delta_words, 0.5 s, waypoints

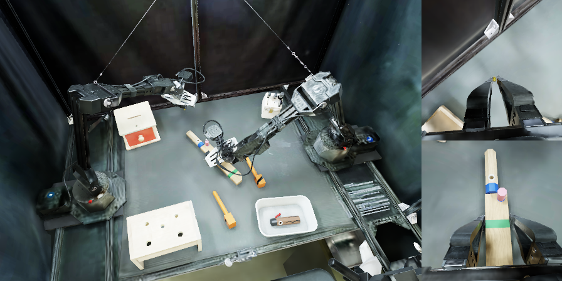R -4 884 623, -44 71 55, 77 -1 64, 41. L -129 839 846, 17 89 43, 92 1 -39, 6. Camera 905, -1 79 61, 100 1 0

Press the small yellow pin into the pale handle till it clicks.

R right 0 tipaway 0 close 16 L right 50 up 15 near 127 tipaway 1 cw 38 tipright 2 close 6
